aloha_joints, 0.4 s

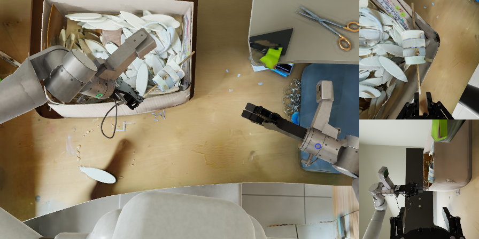R joints -31 52 3 -107 109 47 29, 314 -157 177, 39 92 -3, 2 -5 -100, 70. L joints 84 122 -74 -119 -113 56 14, 346 110 161, 7 -40 -91, -74 -64 22, 13. Camera 106 1 1105, 19 1 -98, 3 -100 0
[1.471, 2.131, -1.299, -2.072, -1.976, 0.979, 0.246, 0.19, -0.542, 0.909, 0.050, -1.864, 1.897, 0.820, 0.514, 1.00]

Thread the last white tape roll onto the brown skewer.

[1.326, 1.872, -1.260, -2.165, -1.536, 1.005, -0.271, 0.50, -0.542, 0.909, 0.050, -1.864, 1.897, 0.820, 0.514, 1.00]
